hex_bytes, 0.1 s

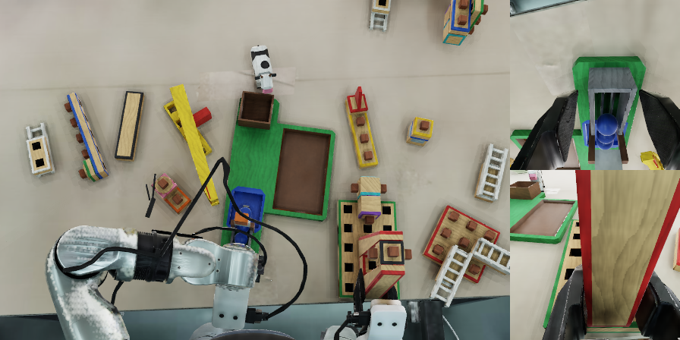R 183 880 108, 2 23 97, 100 0 -3, 31. L -30 894 126, -1 99 15, -99 -3 12, 51. Camera 928, 0 95 31, 100 0 0

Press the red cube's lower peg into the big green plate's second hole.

800800800800800800FFF7FC7FF7F78008008005EE
